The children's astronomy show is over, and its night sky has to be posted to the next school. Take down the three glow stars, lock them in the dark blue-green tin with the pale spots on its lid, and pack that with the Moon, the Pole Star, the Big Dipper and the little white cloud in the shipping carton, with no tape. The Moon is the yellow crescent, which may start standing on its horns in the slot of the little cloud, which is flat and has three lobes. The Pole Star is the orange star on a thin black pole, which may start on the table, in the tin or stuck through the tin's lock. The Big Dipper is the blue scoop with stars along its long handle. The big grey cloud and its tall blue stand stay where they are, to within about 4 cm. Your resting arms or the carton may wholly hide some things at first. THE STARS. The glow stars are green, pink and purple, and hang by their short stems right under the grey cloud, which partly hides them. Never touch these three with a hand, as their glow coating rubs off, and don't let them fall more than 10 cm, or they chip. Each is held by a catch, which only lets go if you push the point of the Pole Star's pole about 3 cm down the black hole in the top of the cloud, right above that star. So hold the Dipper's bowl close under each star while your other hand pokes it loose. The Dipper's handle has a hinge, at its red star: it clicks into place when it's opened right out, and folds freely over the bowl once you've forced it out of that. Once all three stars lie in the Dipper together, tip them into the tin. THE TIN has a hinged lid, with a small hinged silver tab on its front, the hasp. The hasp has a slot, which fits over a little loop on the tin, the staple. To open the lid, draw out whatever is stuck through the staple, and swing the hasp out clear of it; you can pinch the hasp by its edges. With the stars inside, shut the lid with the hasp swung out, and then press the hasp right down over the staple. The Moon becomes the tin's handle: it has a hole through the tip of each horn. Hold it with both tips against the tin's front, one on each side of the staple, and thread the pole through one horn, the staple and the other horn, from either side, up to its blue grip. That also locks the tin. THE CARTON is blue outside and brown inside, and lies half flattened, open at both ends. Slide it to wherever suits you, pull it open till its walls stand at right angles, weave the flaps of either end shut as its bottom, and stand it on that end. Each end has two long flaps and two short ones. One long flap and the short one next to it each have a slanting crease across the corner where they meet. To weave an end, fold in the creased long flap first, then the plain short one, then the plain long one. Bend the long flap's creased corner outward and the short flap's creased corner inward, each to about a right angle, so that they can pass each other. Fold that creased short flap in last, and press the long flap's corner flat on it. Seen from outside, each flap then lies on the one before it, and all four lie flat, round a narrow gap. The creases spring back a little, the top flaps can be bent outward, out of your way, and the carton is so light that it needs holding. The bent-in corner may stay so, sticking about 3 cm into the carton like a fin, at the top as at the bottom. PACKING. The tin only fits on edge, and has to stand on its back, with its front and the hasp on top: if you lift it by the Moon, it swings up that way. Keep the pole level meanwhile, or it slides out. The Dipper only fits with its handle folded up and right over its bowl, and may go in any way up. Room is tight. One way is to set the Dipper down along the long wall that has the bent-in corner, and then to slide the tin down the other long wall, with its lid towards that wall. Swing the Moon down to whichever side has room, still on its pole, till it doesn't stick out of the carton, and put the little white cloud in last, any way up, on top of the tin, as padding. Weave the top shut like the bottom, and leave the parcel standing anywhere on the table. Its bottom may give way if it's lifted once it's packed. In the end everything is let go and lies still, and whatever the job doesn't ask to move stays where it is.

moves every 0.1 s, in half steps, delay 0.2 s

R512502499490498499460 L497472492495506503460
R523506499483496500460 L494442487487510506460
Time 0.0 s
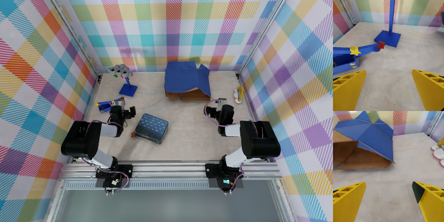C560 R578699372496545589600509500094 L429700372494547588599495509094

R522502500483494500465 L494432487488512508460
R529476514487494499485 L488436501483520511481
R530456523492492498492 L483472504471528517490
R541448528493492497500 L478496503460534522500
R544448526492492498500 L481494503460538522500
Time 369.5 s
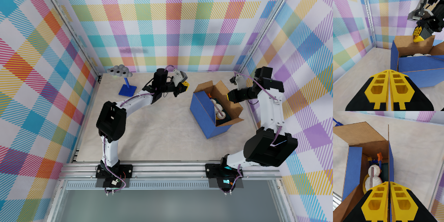C560 R585658362467582547591515538003 L532655379593523529530499405000

L498482497
L497484499
L497490499
hold
hold
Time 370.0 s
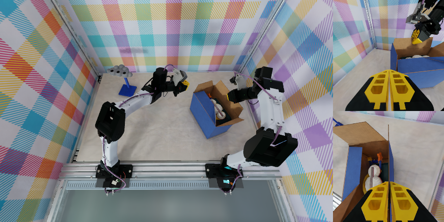C560 R585658362467582547591515538003 L532652379593522529530500404000

hold
hold
hold
hold
hold
hold
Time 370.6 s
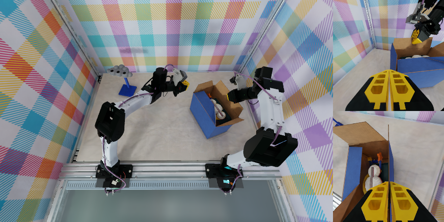C560 R585658362467582547591515538003 L532653379593522529530499404000

L502498503
L502496503
L519496514504496495500
L537498523504494492500
L555506528503492491500
L565526536501492490500
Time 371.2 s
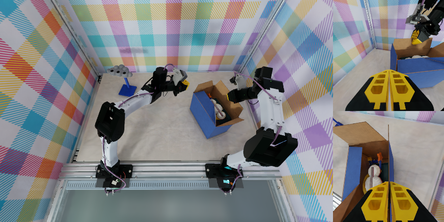C560 R585658362467582547591515538003 L532651379593521529530500405000

L576550531496494493500
L578558530494494494500
L559550513493496497500
L542540494494496499500
L532534479
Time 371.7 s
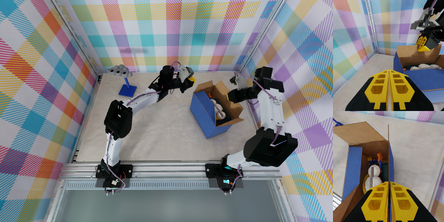C560 R585658362467582547591515538003 L542650384593516532533502405000

L528534474495496503500
L527538468494498506500
L522542464491498508500
L520544458488498515500
L520548451487498521500
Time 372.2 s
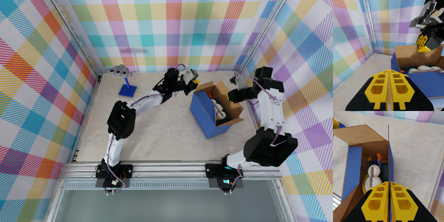C560 R585658362468582548592515537003 L547652381593517534534502406000

L519554449485498527500
L516560448482500534500
L515562454481498537500
L512556461484498537500
L512552468486496533500
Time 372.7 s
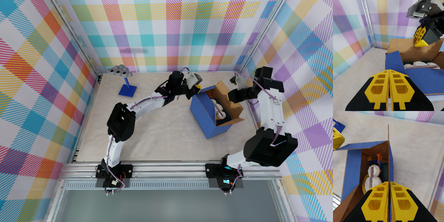C560 R585658362468582548592515537003 L549657375589532533535499407000

L512556471487496531500
L510558479488496525500
L510562483488496522500
L511568488490496521500
L514568488492498520500
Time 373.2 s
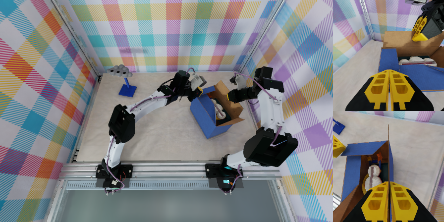C560 R585658362468582548592515537002 L550658371584543534538500407000

L518564491491500516500
L519560492493502512500
L518562495494502509500
L517562496494502509500
L517562496494502509500
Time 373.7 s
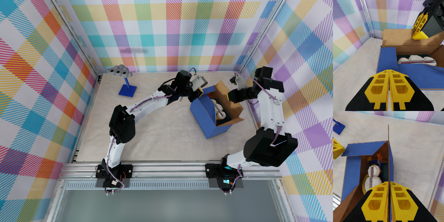C560 R585658362468582548592515537002 L550658370581547535539501408000

L517562496494502509500
L518562495494502509500
L517556496494500509500
L511538498496500505500
L504518499
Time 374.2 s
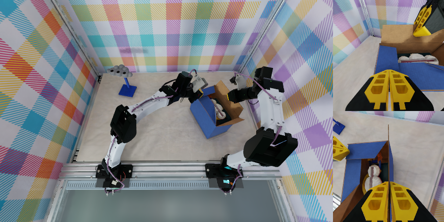C560 R585658362468582548592515537002 L551663370580550533538500408000

L500512500
L500512500
L500512500
L500510500
L499510498
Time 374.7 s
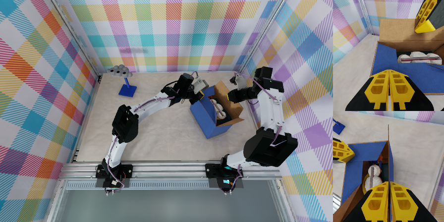C560 R585658362468582547592515537003 L552664370580550533538500408000

L497510499
L497510499
L499510498
L499510498
L497510499
R498500501500500500514 L499510498
R498500501500500500514 L499510498
R500500500500500500511 L497510499
L497510499
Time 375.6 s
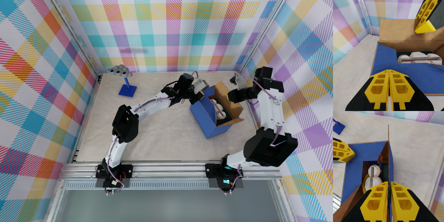C560 R585658362468582547592515537010 L552664370580549534538501408000

L497510499
L497510499
L497508499
L497508499
L497508499
L497508499
L499508498
L497508499
L497508499
L497508499
L497508499
L497508499
L499508498
L499508498
L499508498
R502478496502498492500 L497508499
R504454492503498483500 L499508498
R501426497510492476500 L499508498
R496404501518486473500 L499508498
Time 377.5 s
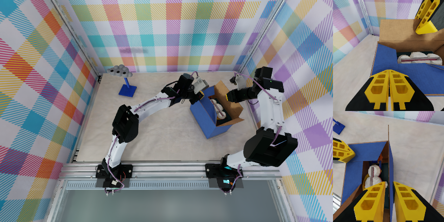C560 R585658362468582548592514537015 L552664370580549534538501408000

R498430497513488477500 L497508499
R525466505515482487500 L499508498
R550494517520474494500 L499508498
R554516519518478498500 L499506498
R542532520516482499500 L499508498
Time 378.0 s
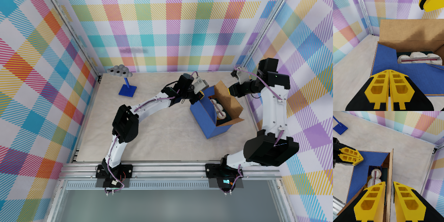C560 R587646364471578555589501546015 L552664370580549534538501408000

R516542516513482501500 L499508498
R505548511508484502500 L499506498
R495528503508490502500 L499506498
R483518492503494501500 L499506498
R471504486503494501500 L499506498
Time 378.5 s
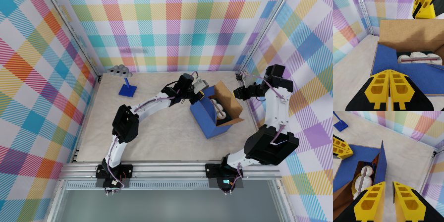C560 R593654366465575556586501552015 L552664370580549534538501408000

R468482485506494498500 L499504498
R461474485509492499500 L499504498
R457474483507492500500 L500504500
R459480482506494501500 L499504498
R459484482506496501500 L500504500
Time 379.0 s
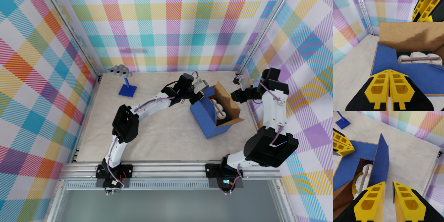C560 R588656364463575555584501554015 L552664370580549534538501408000

R459488482506496501500 L500504500
R460490483504496499500
R464494486504496499500 L499504498
R467500486 L499504498
R472508487503498498500 L500504500
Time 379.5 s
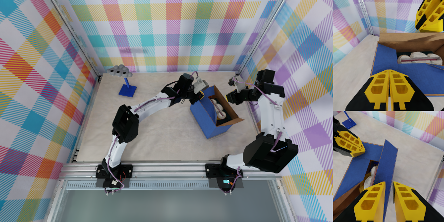C560 R582656361461574554582501558015 L552664370580549534538501408000

R475510488 L499504498
R480514492505500497500 L499506498
R483518492 L496508498498500504500
R487518494 L489484483497498502500
R489516495 L480458470
